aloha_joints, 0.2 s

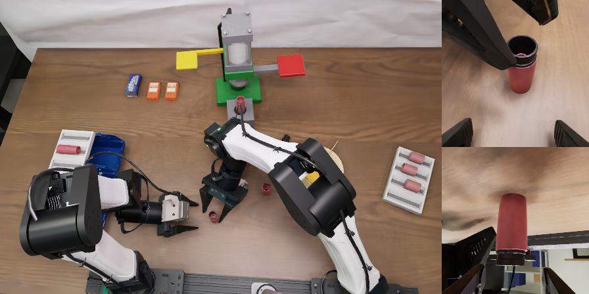R joints 45 130 92 -71 -45 66, 172 87 65, -65 35 -67, -48 -87 2, 45. L joints 13 100 23 -27 58 106, 171 144 24, 8 -85 -52, -100 -9 0, 58. Camera -6 -4 856, 41 10 -90, 6 -100 -8
[0.220, 1.747, 0.408, -0.472, 1.011, 1.857, 0.62, 0.782, 2.263, 1.602, -1.233, -0.788, 1.157, 0.48]

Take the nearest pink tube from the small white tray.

[0.220, 1.747, 0.408, -0.472, 1.011, 1.857, 0.62, 0.658, 2.068, 1.471, -1.234, -0.750, 1.162, 0.49]
